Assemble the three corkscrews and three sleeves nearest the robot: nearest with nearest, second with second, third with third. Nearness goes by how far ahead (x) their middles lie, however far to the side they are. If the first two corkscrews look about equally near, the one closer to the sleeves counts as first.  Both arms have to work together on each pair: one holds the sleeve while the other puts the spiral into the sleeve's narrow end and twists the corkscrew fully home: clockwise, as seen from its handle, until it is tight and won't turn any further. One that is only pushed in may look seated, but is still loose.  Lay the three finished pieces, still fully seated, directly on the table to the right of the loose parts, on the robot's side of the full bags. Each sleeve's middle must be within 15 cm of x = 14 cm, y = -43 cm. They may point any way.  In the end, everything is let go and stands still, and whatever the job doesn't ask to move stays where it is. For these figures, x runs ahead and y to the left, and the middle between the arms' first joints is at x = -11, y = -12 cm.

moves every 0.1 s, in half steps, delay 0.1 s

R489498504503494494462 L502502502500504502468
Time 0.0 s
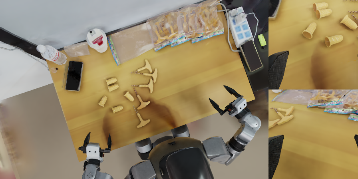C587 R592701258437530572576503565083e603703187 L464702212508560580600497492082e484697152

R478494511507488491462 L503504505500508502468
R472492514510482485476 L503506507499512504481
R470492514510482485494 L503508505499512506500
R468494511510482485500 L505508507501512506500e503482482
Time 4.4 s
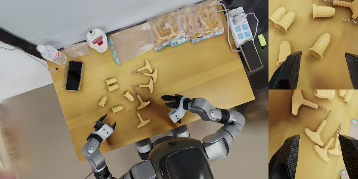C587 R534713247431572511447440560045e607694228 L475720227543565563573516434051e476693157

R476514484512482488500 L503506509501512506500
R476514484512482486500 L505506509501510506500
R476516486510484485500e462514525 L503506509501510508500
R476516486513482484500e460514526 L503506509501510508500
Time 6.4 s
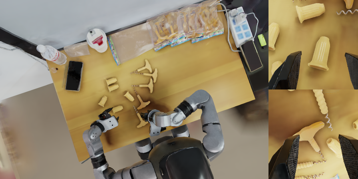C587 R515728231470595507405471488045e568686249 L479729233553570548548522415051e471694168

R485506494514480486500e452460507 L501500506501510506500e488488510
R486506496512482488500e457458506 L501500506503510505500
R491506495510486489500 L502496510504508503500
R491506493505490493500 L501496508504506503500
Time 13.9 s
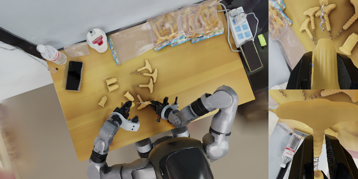C587 R519713246441573535489535407012e574648251 L497701244545572552475566430025e464685179

Re506506503
hold
R499498504
hold
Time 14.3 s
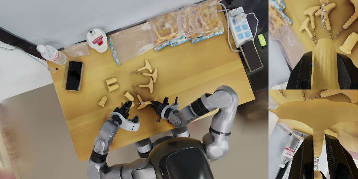C587 R520713246441573535489536407012e575649251 L497701244545573552474566430025e464684179

hold
R500498498500500502490
R501498494499500504490
R499498494
R495496495
R492496497
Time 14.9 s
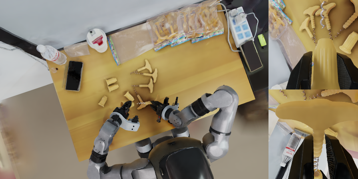C587 R520713246441572536489536408012e575649251 L497701244545573552474566430025e464684179

R492496497
R490496497
R492496499
R490496501
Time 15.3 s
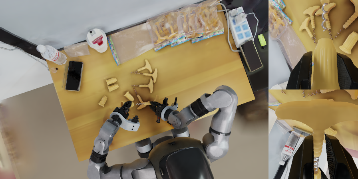C587 R518712245440572535490536407012e574649251 L497701244545573552474566430025e464684179

R490496501
R490496499
R492496499
R492496499e498506502
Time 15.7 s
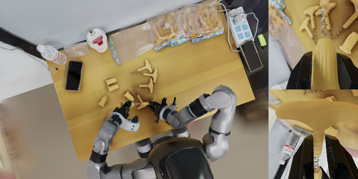C587 R517711245440572535489537408012e573648251 L497701244545573552474566430025e464684179

R490496499e498508502
R490498499
R492496499
R492498499
